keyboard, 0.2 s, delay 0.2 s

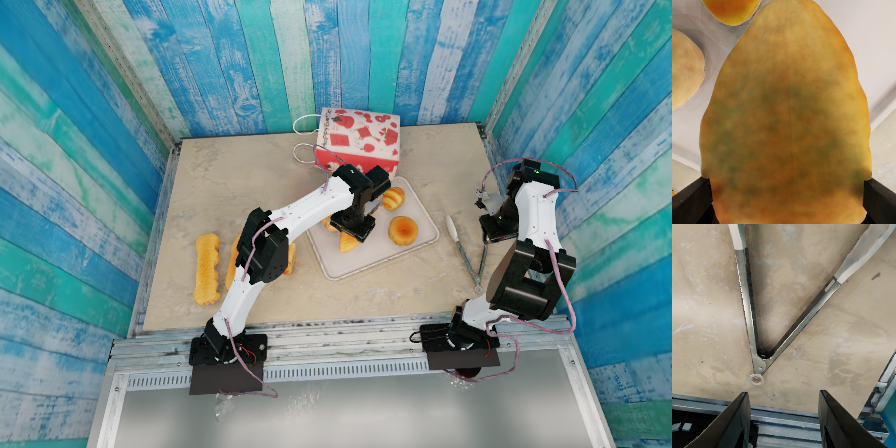R 394 844 430, 0 100 -1, 96 1 27, 34. L 27 879 467, 0 100 1, 83 0 -55, 59. Camera 980, -2 87 49, 100 2 0

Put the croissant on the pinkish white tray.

L> a4 f17 s4 k1 j1 x41
